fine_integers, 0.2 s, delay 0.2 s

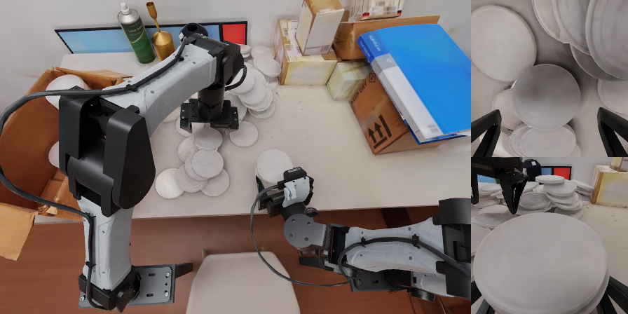R 231 -47 61, 93 26 -26, 27 -96 0, 88. L 374 118 60, -1 13 -99, 0 -99 -13, 97. Camera 57 64 590, 40 -2 -92, -5 -100 1
23064,-4734,6110,-23472,-3155,-18038,8754,37393,11828,5998,-30093,23,143,9667

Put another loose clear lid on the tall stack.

23070,-4729,6139,-23472,-3156,-18038,7572,37543,11991,4910,-29966,-33,524,9780
